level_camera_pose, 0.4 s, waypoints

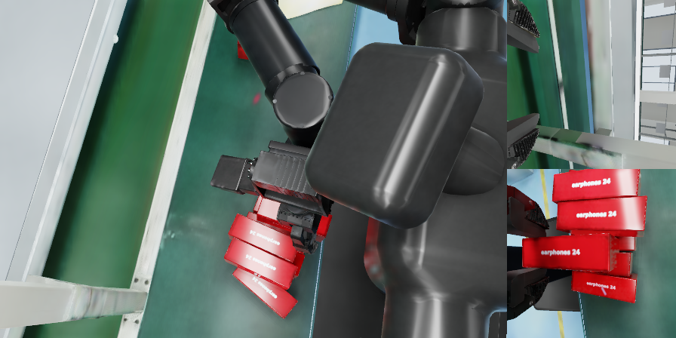R 109 850 139, 25 97 -8, 33 0 94, 40. L -218 715 -125, -87 27 42, 43 -2 90, 82. Camera 994, 0 96 27, 100 0 0
R527712285525597492533500594040 L445679219413527542543498590082

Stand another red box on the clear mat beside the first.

R521719323524597493527500596020
